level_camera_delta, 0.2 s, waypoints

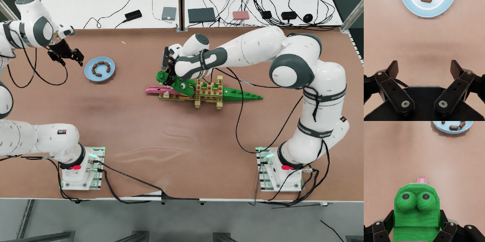R -112 939 697, -54 84 4, 7 0 100, 75. L -577 821 702, -1 100 0, 100 1 -2, 88. Camera 1087, -2 91 42, 100 2 0

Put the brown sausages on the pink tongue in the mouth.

R508492494500500500460 L500500500500500500501
